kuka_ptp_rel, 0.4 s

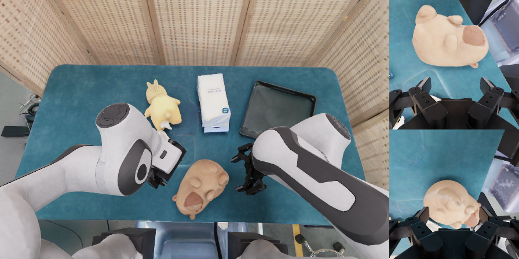R joints 17 -27 -16 -170 30 131 22, 266 -145 165, -17 49 -86, -99 -10 14, 85. L joints -27 -23 0 -166 -26 140 67, 273 62 164, -14 -25 -96, -88 47 0, 85. Camera 144 -21 842, 37 2 -93, 3 -100 -1

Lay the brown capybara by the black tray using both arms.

R: PTP_REL {A1 3.40, A2 6.77, A3 -1.60, A4 -0.13, A5 5.61, A6 5.61, A7 -5.77}
L: PTP_REL {A1 -1.97, A2 6.02, A3 0.38, A4 -0.41, A5 -4.32, A6 6.10, A7 3.77}
